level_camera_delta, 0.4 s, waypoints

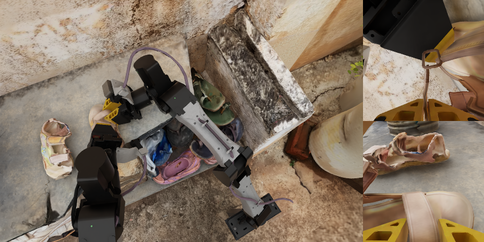R -224 615 259, -91 22 -35, -34 9 94, 23. L -219 567 199, -29 35 89, -42 79 -45, 2. Camera 650, -2 93 36, 100 2 0

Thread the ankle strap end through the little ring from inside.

R501503504500502498493 L501502499499500500498
